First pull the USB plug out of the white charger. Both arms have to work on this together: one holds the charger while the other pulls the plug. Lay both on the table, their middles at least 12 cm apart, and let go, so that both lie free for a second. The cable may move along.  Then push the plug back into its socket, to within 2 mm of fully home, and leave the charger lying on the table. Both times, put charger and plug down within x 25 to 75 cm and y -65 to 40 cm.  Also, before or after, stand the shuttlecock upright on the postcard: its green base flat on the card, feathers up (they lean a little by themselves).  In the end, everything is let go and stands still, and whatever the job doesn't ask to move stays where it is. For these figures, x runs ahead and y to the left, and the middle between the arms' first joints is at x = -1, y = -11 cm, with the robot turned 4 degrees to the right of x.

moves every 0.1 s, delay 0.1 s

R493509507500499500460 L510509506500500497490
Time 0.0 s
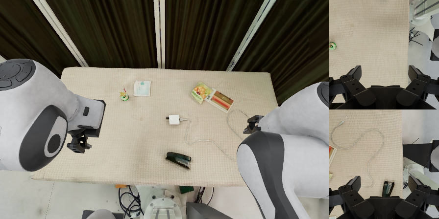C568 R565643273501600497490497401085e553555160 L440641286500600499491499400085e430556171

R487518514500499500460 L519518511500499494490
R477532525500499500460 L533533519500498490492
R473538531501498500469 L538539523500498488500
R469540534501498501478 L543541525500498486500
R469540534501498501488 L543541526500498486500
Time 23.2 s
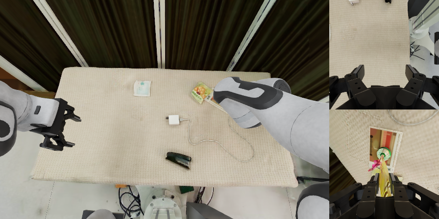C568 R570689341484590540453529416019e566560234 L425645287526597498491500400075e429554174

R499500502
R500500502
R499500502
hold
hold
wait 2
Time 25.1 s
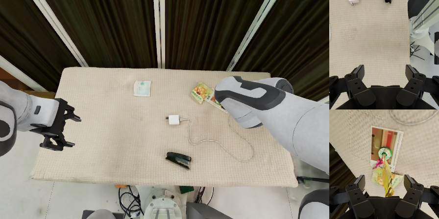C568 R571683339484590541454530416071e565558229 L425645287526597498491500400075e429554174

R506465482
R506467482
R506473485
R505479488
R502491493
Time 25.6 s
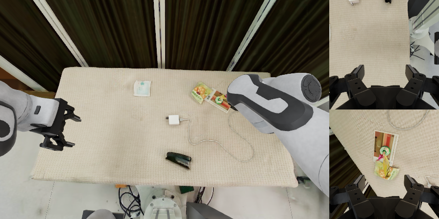C568 R573667332484590541454529416071e560551215 L425645287526597498491500400075e429554174

R501498497
hold
hold
hold
hold
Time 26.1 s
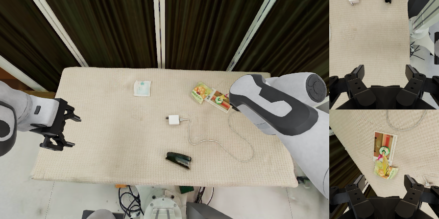C568 R574667332484590540454529416071e560551213 L425645287526597498491500400075e429554174

hold
hold
hold
hold
hold
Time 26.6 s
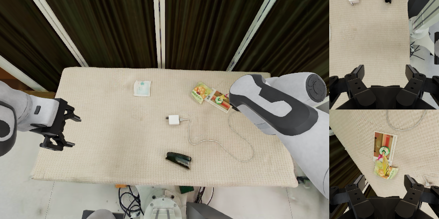C568 R574667332484590540454529416071e560551213 L425645287526597498491500400075e429554174

hold
hold
hold
hold
hold
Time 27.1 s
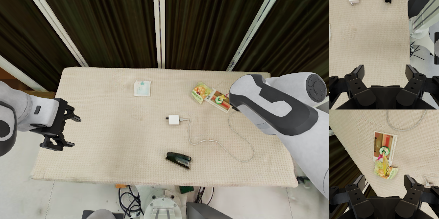C568 R574667332484590540454529416071e560551213 L425645287526597498491500400075e429554174

done
